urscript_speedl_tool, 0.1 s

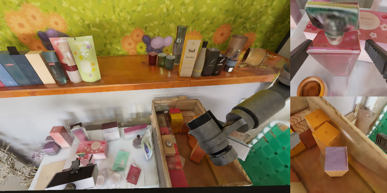R 287 467 303, 42 66 62, 83 -1 -55, 92. L -300 639 257, -19 56 81, 97 0 23, 64. Base. Head 0 41. Camera 724, 0 67 75, 100 0 0

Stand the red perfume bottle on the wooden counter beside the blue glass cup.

speedl(in_tool([0.000, 0.000, 0.000, 0.00, 0.00, 0.00]), a=5) # right
rq_move(0) # right
speedl(in_tool([-0.035, 0.010, 0.025, -0.09, -0.02, 0.06]), a=5) # left
rq_move(89) # left
set_base([0.000, 0.000, 0.00])
set_head([0.00, 0.00])
